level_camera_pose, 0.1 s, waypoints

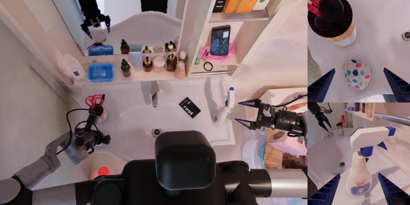R 401 1034 325, -91 26 31, 32 -1 95, 80. L -274 1133 244, 13 89 44, 96 1 -29, 102. Camera 1214, 0 94 34, 100 0 0
R600759331409526531532499595080 L432783311513589544596501471102

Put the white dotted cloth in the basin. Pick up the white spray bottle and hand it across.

L431785310513589544596500471103
